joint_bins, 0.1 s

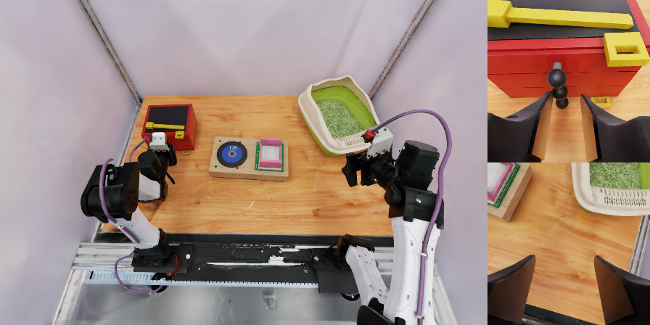R joints -15 42 56 -50 -24 -25, 229 -308 253, 82 19 -54, 31 -94 14, 68. L joints 6 99 21 68 4 3, 403 340 77, 98 4 -18, 3 -100 -4, 34. Camera -115 11 854, 50 2 -86, 2 -100 -2

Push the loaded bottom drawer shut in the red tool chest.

127 126 122 135 118 118 193 119 118 130 103 133 133 100
